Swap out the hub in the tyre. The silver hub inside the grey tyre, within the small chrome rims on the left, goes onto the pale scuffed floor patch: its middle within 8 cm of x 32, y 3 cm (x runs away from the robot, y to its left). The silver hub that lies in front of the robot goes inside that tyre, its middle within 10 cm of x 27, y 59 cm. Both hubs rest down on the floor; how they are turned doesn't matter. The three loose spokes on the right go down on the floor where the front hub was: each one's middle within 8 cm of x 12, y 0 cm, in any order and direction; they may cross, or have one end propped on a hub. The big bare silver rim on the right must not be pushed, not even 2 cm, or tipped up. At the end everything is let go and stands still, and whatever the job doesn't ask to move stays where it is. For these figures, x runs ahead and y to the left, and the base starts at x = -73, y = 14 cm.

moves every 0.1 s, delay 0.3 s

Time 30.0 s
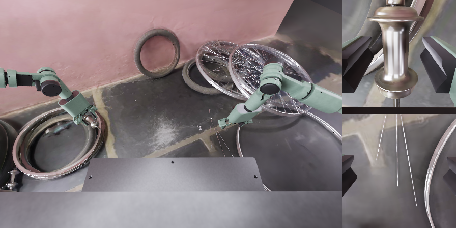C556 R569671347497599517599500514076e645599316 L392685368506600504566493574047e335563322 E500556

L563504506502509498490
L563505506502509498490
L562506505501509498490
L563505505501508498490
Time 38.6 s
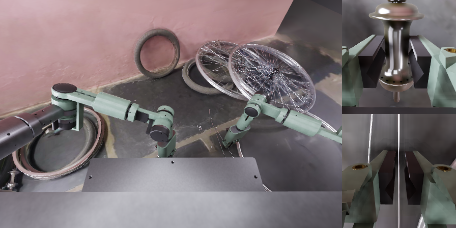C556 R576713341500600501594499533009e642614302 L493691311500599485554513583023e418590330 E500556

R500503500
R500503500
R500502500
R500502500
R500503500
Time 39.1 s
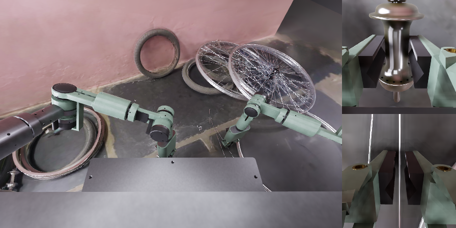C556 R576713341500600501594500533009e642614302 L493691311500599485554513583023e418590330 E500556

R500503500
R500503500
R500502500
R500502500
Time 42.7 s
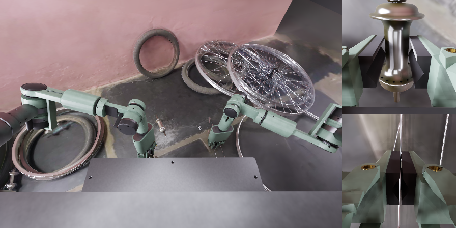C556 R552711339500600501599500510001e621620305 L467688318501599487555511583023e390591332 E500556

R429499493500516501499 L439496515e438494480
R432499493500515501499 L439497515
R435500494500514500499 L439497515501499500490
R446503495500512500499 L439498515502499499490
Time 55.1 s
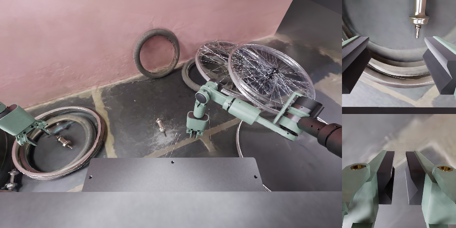C556 R531707355501600500597499478011e596616314 L344673335507600495555500584051e305545284 E500556

R541508530501495500500
R526514518500497500500
R513518509
R504511503
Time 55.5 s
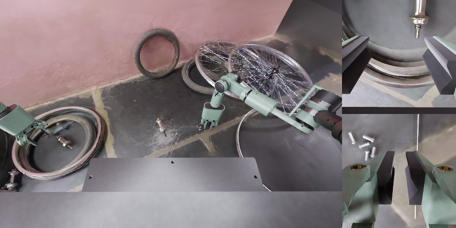C556 R552708369501600500599499487011e607612317 L344673335507600495555500584051e305545284 E500556

R500503500
hold
hold
R498501500501499500500
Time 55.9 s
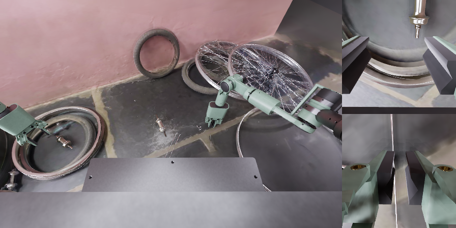C556 R558713374500600500599500487011e608612318 L344673335507600495555500584051e305545284 E500556

R497502500
R497503500500498500500
R496502501
R497501501
R499502500
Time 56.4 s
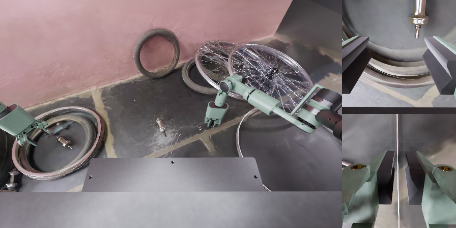C556 R557713373500600500599500489011e608612318 L344673335507600495555500584051e305545284 E500556

R500504499
R500504500
R500503500
R500502500
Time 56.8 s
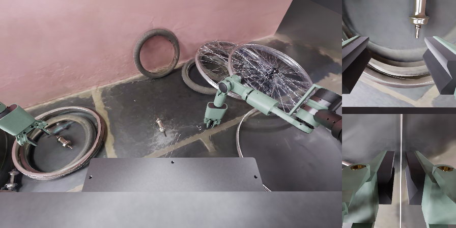C556 R556714374500600500599500490011e607612318 L344673335507600495555500584051e305545284 E500556

R500502500
R500502500e497505496
R500502500e497505495
R499503499
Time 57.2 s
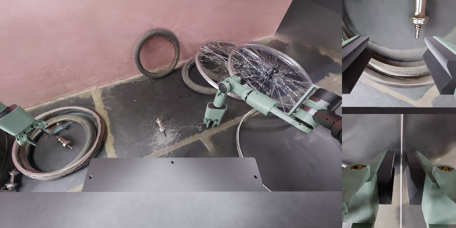C556 R556715374500600500599500490011e606612318 L344673335507600495555500584051e305545284 E500556

R500502499
R500502499
R500502500
R500502500
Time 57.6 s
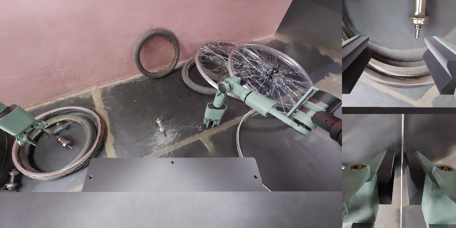C556 R556716374500600501600500490011e605613317 L344673335507600495555500584051e305545284 E500556

R500500500
hold
hold
hold
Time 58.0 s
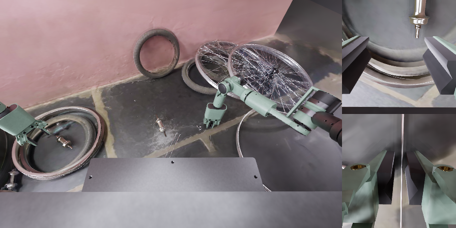C556 R556716374500600500600500490011e605613317 L344673335507600495555500584051e305545284 E500556

R500502500
hold
R500501500500500500489
R500501500500500500489
R500500500500500500495
R501501499
R501494500
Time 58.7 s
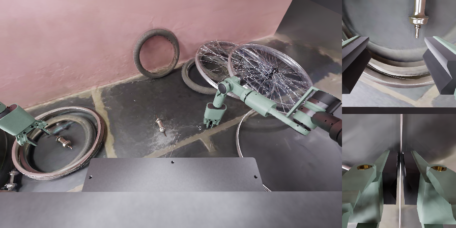C556 R555716374500600500600500490003e605613317 L344673335507600495555500584051e305545284 E500556

R501491500
R500487500
R500484500
R500490500
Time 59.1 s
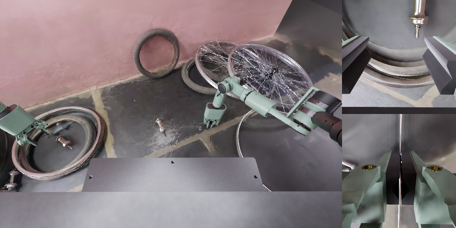C556 R555715373500600500600500491001e605613317 L344673335507600495555500584051e305545284 E500556

R500497500
hold
hold
hold
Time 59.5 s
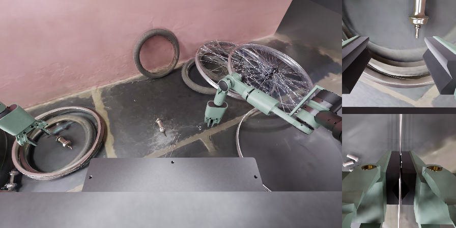C556 R555710373500600500600500491001e607612317 L344673335507600495555500584051e305545284 E500556

R491500493500501500499
R482500486500503500499
R471501476500505500499
R461501467500506500499
R452501460500506500499
R448501457500507500499
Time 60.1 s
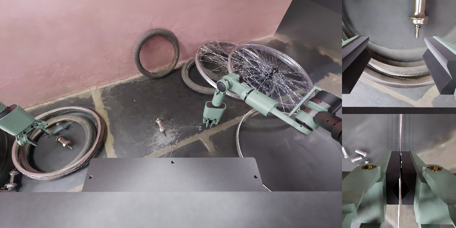C556 R551710370501600501599500486001e605613316 L344673335507600495555500584051e305545284 E500556

R446501456500507500499
R446501456500507500499
R447500458500507500499
R450500459499507500499
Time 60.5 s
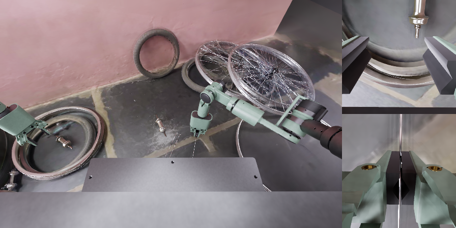C556 R531710354500600501597500474001e595618311 L344673335507600495555500584051e305545284 E500556

R459504466499505500499
R467508473500504500499
R478509481500503500499
R485508488500502500499
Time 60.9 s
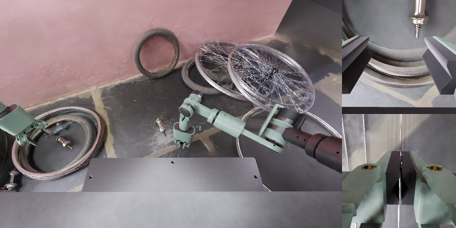C556 R510710337500600500593500464001e580620304 L344673335507600495555500584051e305545284 E500556

R493506494500501500514
R498503498500500500510
R500501500500500500509e502498505
Re502498505
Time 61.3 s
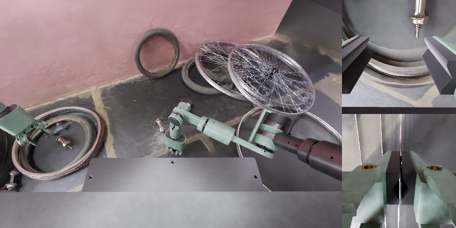C556 R502713330500600500592500460002e572621300 L344673335507600495555500584051e305545284 E500556

hold
hold
hold
hold
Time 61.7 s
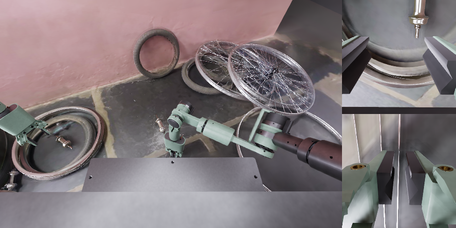C556 R501714329500600499592499460011e572621300 L344673335507600495555500584051e305545284 E500556

R500492500
R499483500
R503468502
R507457503
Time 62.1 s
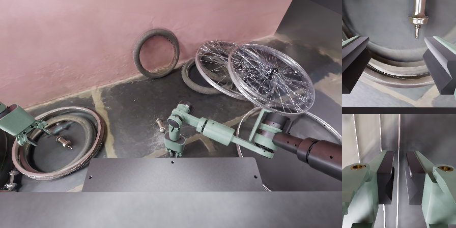C556 R501713329501600500592499460011e572620301 L344673335507600495555500584051e305545284 E500556

R524458509
R538463515
R549472519
R552478519
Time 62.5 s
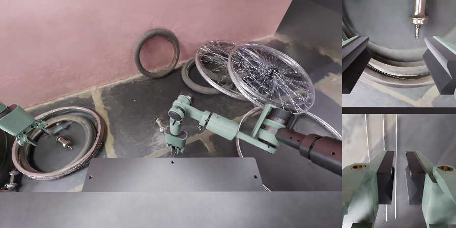C556 R503699330500600500592500461011e576619305 L344673335507600495555500584051e305545284 E500556

R552481519
R549481518
R538486514
R528490511
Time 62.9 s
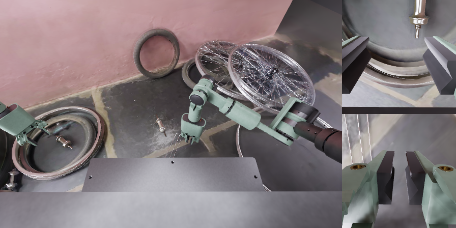C556 R523687338500600501592500460011e592618310 L344673335507600495555500584051e305545284 E500556

R515495506
R504499501
hold
hold
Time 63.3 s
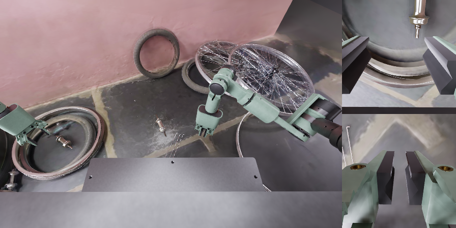C556 R537682343501600501592500460011e605616313 L344673335507600495555500584051e305545284 E500556

hold
hold
hold
hold
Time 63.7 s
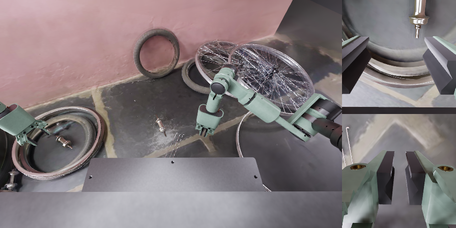C556 R537682343501600501592500460011e605616313 L344673335507600495555500584051e305545284 E500556

hold
hold
hold
hold
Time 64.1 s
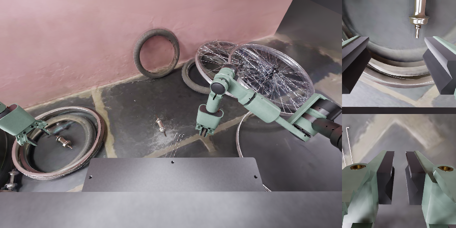C556 R537682343501600501592500460011e605616313 L344673335507600495555500584051e305545284 E500556

hold
hold
hold
hold
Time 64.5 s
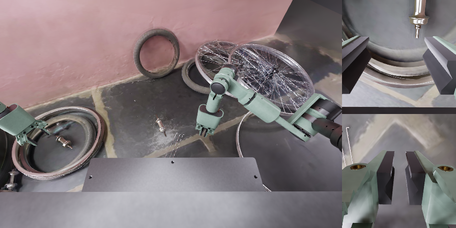C556 R537682343501600501592500460011e605616313 L344673335507600495555500584051e305545284 E500556

done
